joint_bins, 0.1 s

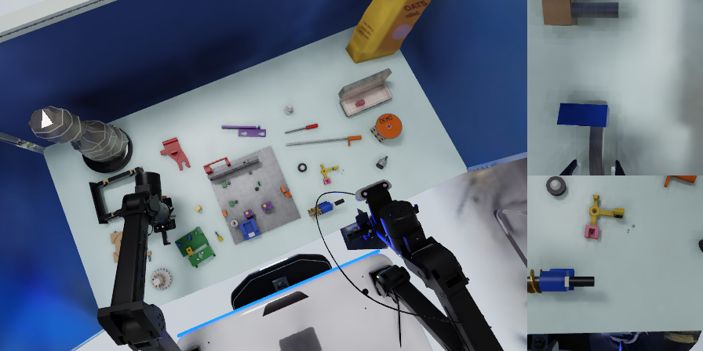R joints 9 55 60 -67 4 8, 221 -282 194, 47 -1 -88, -1 -100 0, 33. L joints -11 129 104 -69 -4 -94, 407 226 16, -8 8 -99, 98 -15 -9, 20. Camera 284 -35 968, 14 -6 -99, -37 -93 0

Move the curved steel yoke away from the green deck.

128 128 128 128 128 128 96 128 128 128 128 128 128 49
